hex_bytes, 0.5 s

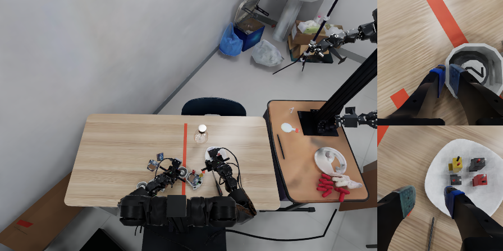R 129 1210 463, -26 76 59, 91 -1 40, 31. L -55 1269 424, 33 77 55, 86 0 -51, 4. Camera 1291, 0 87 49, 100 -1 0

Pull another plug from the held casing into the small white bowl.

6DF5DC70375F7F58C4A67800800800800800800FFF
